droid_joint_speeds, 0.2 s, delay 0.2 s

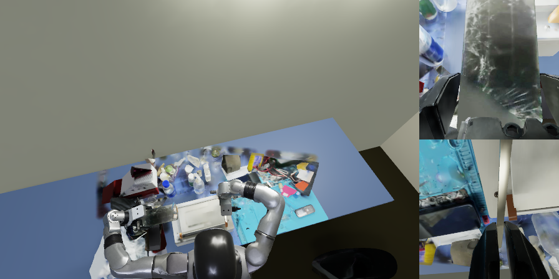R joints -113 -50 97 -6 0 -22 64, 277 -53 143, 18 0 -98, -2 100 -1, 7. L joints -2 95 -11 26 -57 -26 -88, 208 273 141, 14 -71 -69, -99 -15 -5, 72. Camera -87 11 1150, 56 -2 -82, -6 -100 -2

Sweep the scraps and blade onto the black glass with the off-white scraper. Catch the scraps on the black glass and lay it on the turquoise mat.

[0.04, -0.21, 0.02, 0.03, -0.09, -0.27, -0.06, 1.00, -0.29, -0.07, -0.09, -0.20, 0.17, 0.19, 0.02, 0.27]
